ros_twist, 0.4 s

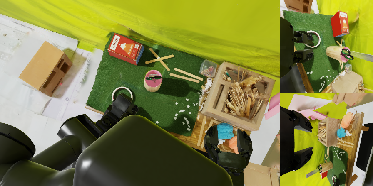R 261 -218 205, 80 14 -58, -18 98 0, 67. L 243 125 17, 56 -14 -82, -25 -97 0, 24. Camera 138 35 1212, 13 5 -99, 34 -94 0

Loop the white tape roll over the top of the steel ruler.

right_twist: {linear: {x: 0.000, y: 0.000, z: 0.000}, angular: {x: 0.00, y: 0.00, z: 0.00}}
right_gripper: {position: 0.068}
left_twist: {linear: {x: 0.001, y: -0.002, z: 0.002}, angular: {x: 0.00, y: 0.00, z: 0.00}}
left_gripper: {position: 0.021}
